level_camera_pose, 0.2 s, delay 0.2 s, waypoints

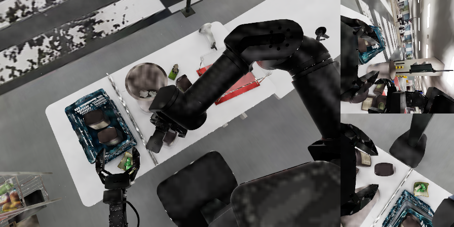R -10 791 173, 0 100 -1, -90 1 43, 97. L -197 680 92, -12 13 98, 99 12 11, 97. Camera 956, 0 95 30, 100 0 0
R498698293500600499410501543097 L451670273488513598599512511097

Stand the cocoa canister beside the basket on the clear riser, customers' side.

R498702293500600500410500543097 L448670273488515598599512510097
